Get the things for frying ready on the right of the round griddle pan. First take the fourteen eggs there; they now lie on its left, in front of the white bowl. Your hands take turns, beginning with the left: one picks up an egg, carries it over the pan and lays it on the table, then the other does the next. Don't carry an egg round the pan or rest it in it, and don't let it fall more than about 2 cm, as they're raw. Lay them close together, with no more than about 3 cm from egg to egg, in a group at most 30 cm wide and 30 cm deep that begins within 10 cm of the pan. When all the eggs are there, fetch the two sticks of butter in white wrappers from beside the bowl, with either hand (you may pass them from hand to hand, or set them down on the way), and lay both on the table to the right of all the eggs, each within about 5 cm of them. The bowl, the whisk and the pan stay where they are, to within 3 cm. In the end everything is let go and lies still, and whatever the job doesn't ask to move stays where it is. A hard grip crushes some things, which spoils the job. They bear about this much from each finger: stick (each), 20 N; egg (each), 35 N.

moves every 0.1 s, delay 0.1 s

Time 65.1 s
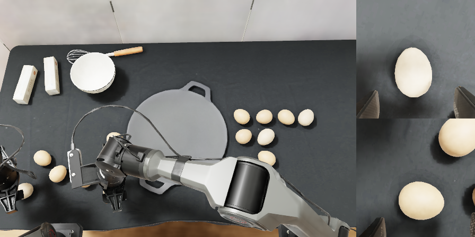C568 R453699287474596495477499597065 L392699287484599495462499592060

R499500498
hold
hold
hold
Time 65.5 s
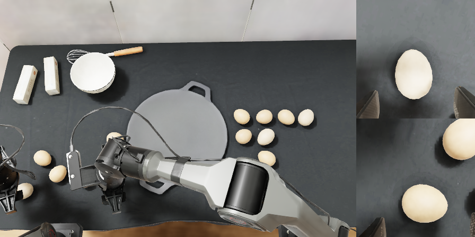C568 R453699286474596495477499597065 L392699287483598495463499593060

hold
R497506500
R494512499500499501500
R494522498500499500500
R495529498
R497529498
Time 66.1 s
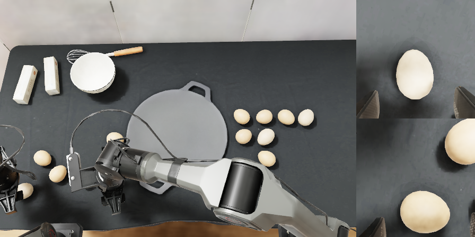C568 R451704286473596495476499597065 L392700286483598494462499593060

R499527499
R501520499
R501514499
R502507499
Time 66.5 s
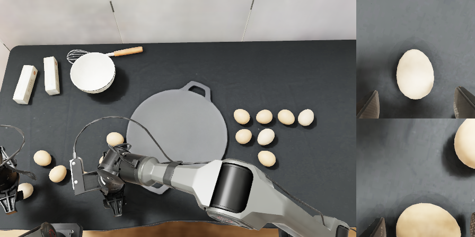C568 R451712285473596495476499597065 L392700286483598494462499593060

R502504499
R502501500499501499494
R501499501499501499494
R501499501499501499489
